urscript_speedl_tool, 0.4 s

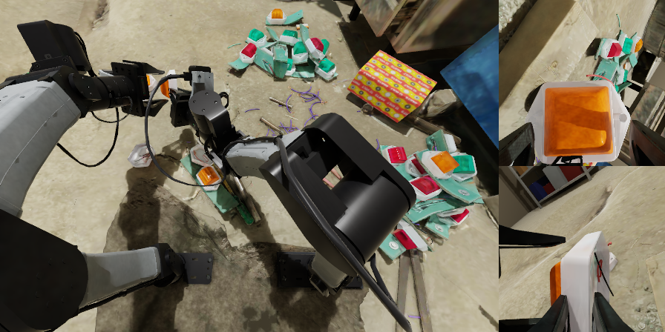R -179 382 346, -65 8 75, 67 52 53, 18. L -215 373 355, 43 60 68, 7 -77 63, 63. Camera 563, 1 93 37, 100 -1 0

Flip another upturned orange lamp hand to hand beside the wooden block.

speedl(in_tool([-0.003, 0.002, -0.002, 0.00, -0.01, 0.01]), a=5) # right
rq_move(255) # right
speedl(in_tool([0.001, -0.001, 0.001, 0.00, 0.00, 0.00]), a=5) # left
rq_move(89) # left
